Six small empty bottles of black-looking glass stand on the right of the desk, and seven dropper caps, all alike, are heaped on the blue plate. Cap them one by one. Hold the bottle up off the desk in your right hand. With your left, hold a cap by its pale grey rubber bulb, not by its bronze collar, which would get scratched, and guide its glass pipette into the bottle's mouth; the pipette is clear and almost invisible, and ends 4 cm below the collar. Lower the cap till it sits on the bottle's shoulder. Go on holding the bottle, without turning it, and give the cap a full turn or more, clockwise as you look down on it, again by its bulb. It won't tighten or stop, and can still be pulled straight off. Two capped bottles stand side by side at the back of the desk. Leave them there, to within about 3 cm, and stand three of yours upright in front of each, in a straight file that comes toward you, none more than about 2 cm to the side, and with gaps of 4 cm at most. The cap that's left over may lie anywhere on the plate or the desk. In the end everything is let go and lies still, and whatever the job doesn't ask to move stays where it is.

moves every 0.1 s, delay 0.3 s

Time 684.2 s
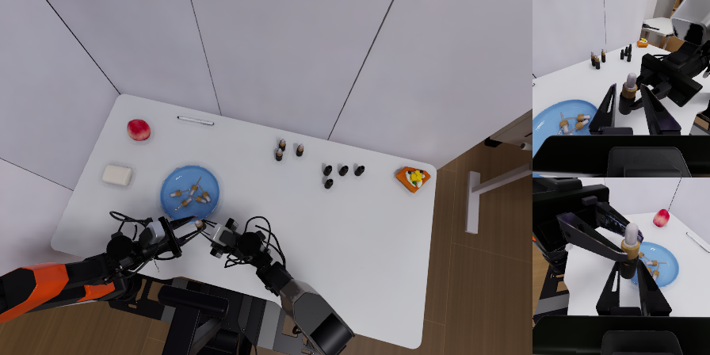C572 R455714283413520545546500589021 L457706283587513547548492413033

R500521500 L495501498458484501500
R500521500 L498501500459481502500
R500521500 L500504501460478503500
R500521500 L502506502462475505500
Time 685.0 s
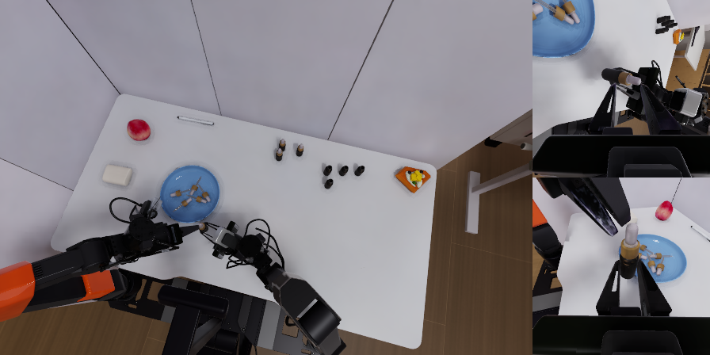C572 R454724283413519545546499589021 L453713281564569534571430510034

R501522500 L506514504472465511500
R501521501 L506516505475463512500
R501522501 L506518505477462514500
R501521500 L505520505481461516500
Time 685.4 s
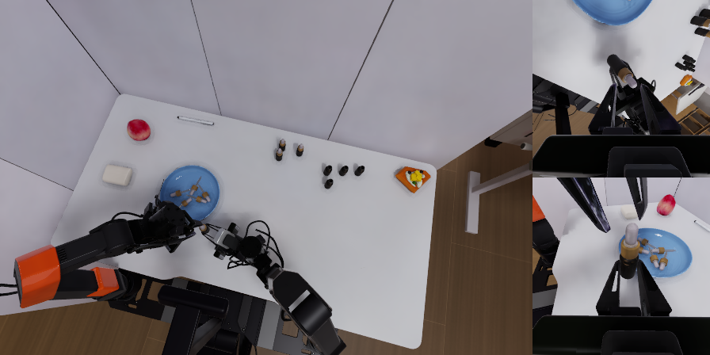C572 R454730283413519545546499589021 L454717281541589521557457570034

R501522500 L505523504483460517500
R501518500 L504520503489470514500
R501515500 L502516503493481510500
R501509500 L500507502497491504500
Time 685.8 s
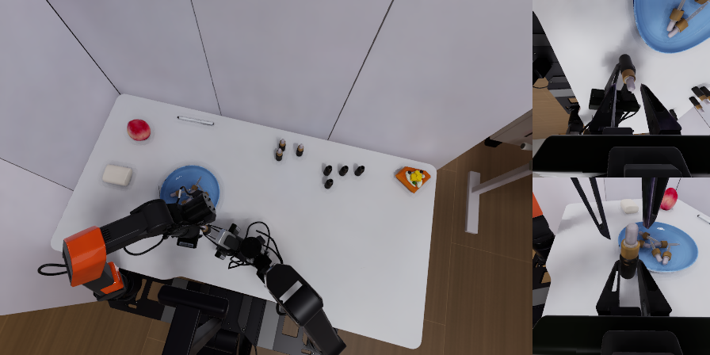C572 R454735283413519546546499589021 L455723282517598509517488598034

R501505500 L500501502
R501503500 L500498501
R501502500 L499498502
R502501500 L499499501
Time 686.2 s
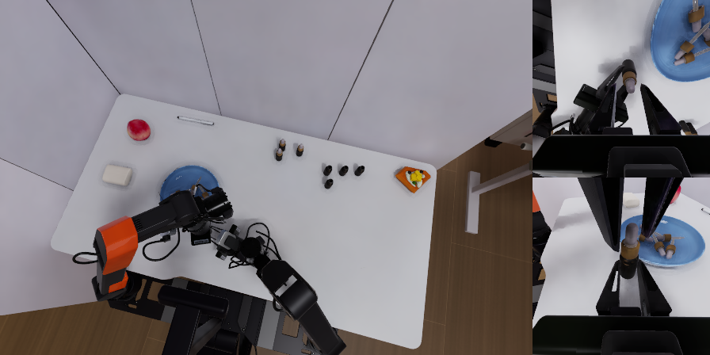C572 R454740283413520545546500589021 L456730282500600500487500599034

R501501500
hold
hold
hold
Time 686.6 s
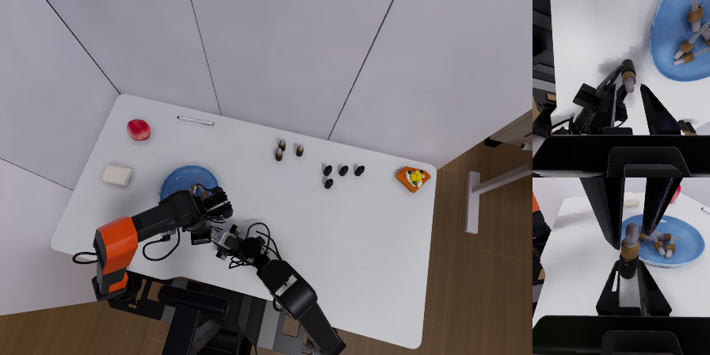C572 R454740283413520546546500589021 L456730282500600500486500599034

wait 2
L500499501500500500487
L500499502500500500487
L500499501500500501472
L500500500500500500478
L501502500500500500492
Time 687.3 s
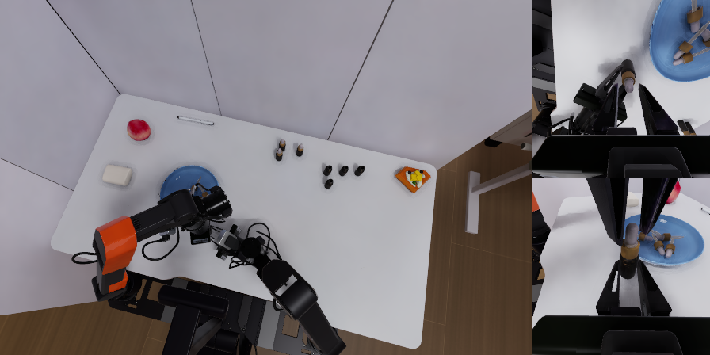C572 R454740283413520546546500589021 L456730282501600500486500599028

hold
L500502500500525500500
L500501500500550500500
L500501500500556500496
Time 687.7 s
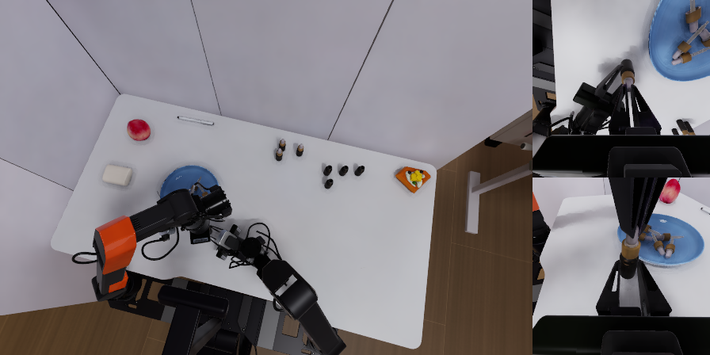C572 R454740283413520546547500588021 L456729283501600500485500599005

L500500500500555500496
L500500500500555500496
L500500500500555500496
L499501500500556501496
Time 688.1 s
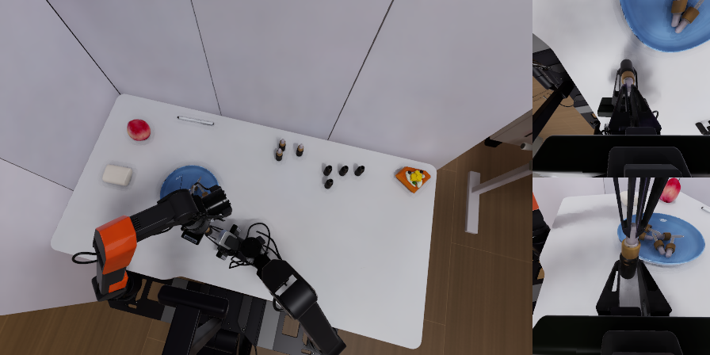C572 R454741283413521546547500588021 L456729283501600500544500590005

L500501500500556500496
L500501500500556500496
L499500500500555500496
L499500500500555500496
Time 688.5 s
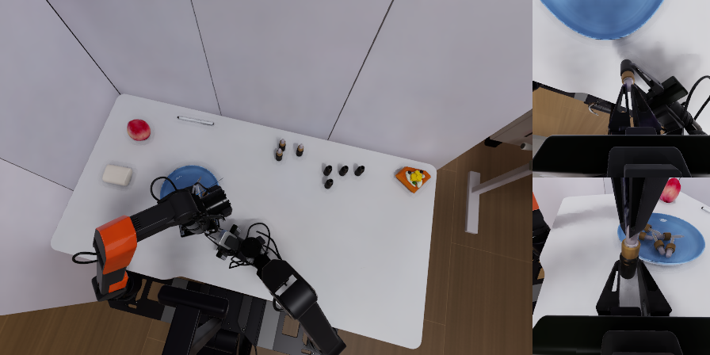C572 R454741283413521546547500589021 L456729282500600499599500515005

L500500500500556500496
L500501500500556500496
L500500500500555500496
L500500500500555500496
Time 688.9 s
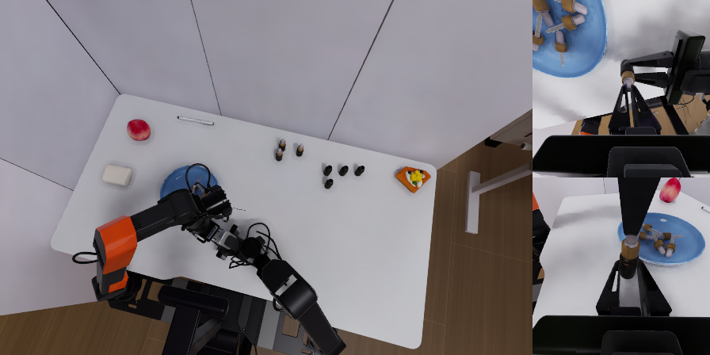C572 R454741283413521546547500589021 L456729282500600499576499435005

L500501500500556500496
L500501501500556500496
L500500500500556500496
L500500500500555500496
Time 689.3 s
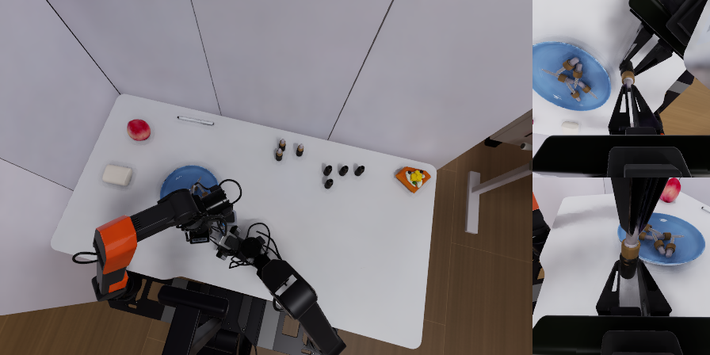C572 R454741283413521546547500589021 L456729282499600499500499400005

L500501500500556500496
L500500500500556500496
L500500500500555500496
L500500500500555500496
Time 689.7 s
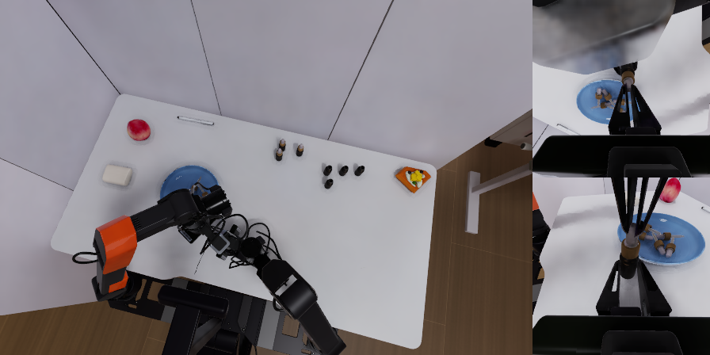C572 R454741283413521546547500589021 L456729283499600500424499435005

L500500500500556500496
L500500500500556500496
L500501500500555500496
L500500500500530500517
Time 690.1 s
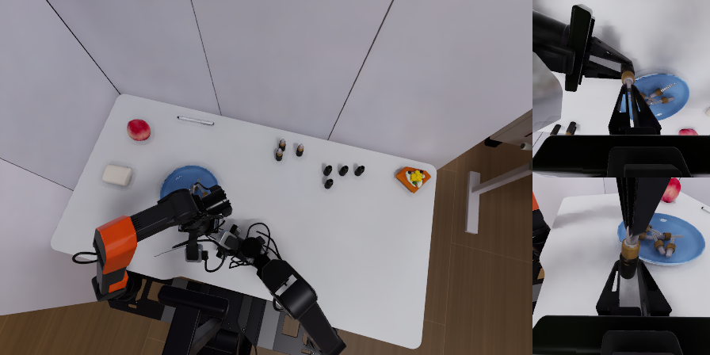C572 R454741283413521546547500589021 L456729283500600500400500505005

L500500500500506500517
L500500500500476500512
L499500500500451500500
L499500500500445501500
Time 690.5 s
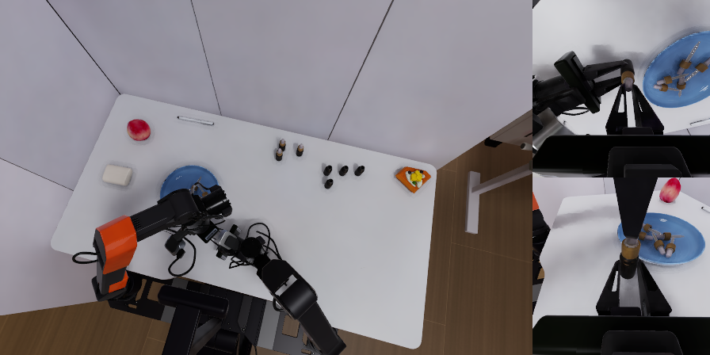C572 R454741283413521546547500589021 L456729283500600500427500568014

L499500500500446501500
L500500500500446500500
L500501500500445500500
L500501500500469500480
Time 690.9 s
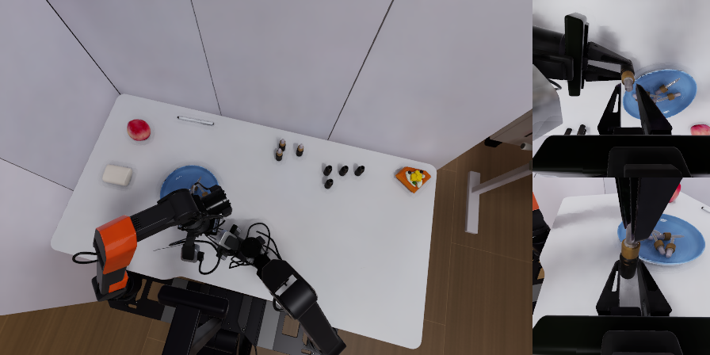C572 R454741283413521546547500589021 L456729283500600500400500506020

L500501500500494500480
L500501500500500500492
hold
hold
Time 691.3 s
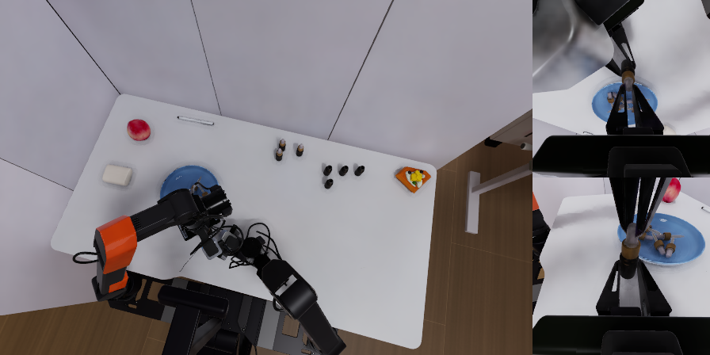C572 R454741283413521546547500589021 L456729283499600500413499450006

hold
L500500500500525500496
L500501500500549500496
L500501500500554500496
L500500500500554500496
L500500500500555500496
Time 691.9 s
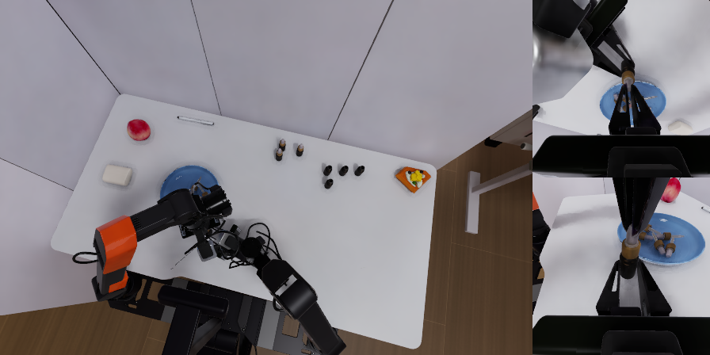C572 R455741283413521546547500589021 L456729283499600500403500475004

L500500500500555500496
L500500500500530500523
L500499500500506500523
R500503500 L500494500500500500515
